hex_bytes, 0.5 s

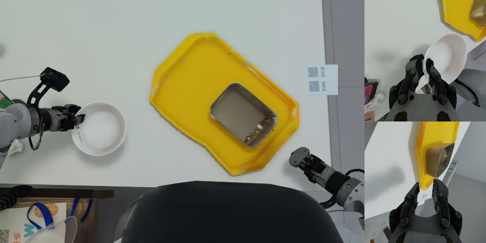R 310 958 79, -60 57 56, -42 -82 38, 33. L -276 924 186, 52 82 23, 82 -40 -42, 4. Camera 1040, 0 98 19, 100 0 0

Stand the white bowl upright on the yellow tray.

800800800800800800B849E793297D800800800FF1
